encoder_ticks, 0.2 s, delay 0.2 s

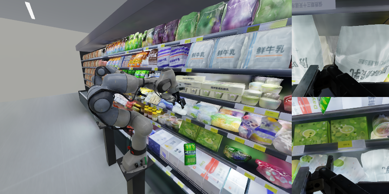R joints -3 -62 -7 -159 -5 126 -5, 351 -428 671, 47 -2 -88, 3 100 -1, 88. L joints -11 -24 4 -152 135 164 -139, 510 288 579, 89 6 -46, -6 100 1, 73. Camera -353 -946 993, 56 78 -27, 81 -58 0
2017,1344,1964,241,1993,3478,1993,88,1920,1779,2096,319,3586,3918,467,73

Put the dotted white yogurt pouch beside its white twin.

2017,1344,1964,241,1993,3478,1993,88,1923,1796,2100,325,3602,3924,442,33
